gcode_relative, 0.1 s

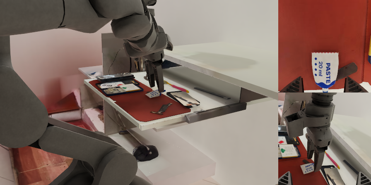R 383 -210 224, 67 62 -40, 74 -59 32, 93. L 539 -36 45, 20 -4 -98, 17 98 0, 60. Camera -140 -875 389, 55 77 -33, 82 -58 0

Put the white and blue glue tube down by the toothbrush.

T1 G91 G1 X0.0 Y0.0 Z0.0 A0.0 B0.0 C0.0 S94.9
T2 G91 G1 X0.3 Y0.2 Z-2.8 A0.0 B0.0 C0.0 S60.3
